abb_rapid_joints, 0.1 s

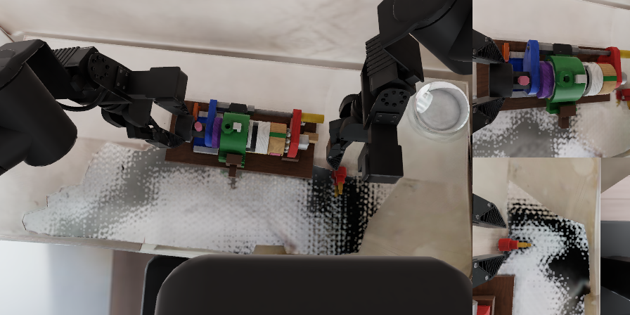R joints -105 -22 146 -91 0 -34 41, 312 -136 56, -30 -3 -95, -1 100 -3, 36. L joints 157 122 134 -120 -1 39 -62, 346 155 68, -2 -47 -88, -100 4 0, 44. Camera 135 36 855, 21 2 -98, 9 -100 0
T_ROB_R: MoveAbsJ [-105.2,-21.9,146.2,-90.7,0.1,-34.2,40.5], vmax, fine, tool0;
T_ROB_R: g_MoveTo 35.9;
T_ROB_L: MoveAbsJ [157.2,122.4,134.5,-120.4,-0.9,38.6,-62.1], vmax, fine, tool0;
T_ROB_L: g_MoveTo 43.6;

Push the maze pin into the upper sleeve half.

T_ROB_R: MoveAbsJ [-104.4,-21.9,146.3,-90.4,1.0,-34.1,39.7], vmax, fine, tool0;
T_ROB_R: g_MoveTo 29.6;
T_ROB_L: g_MoveTo 0.0;
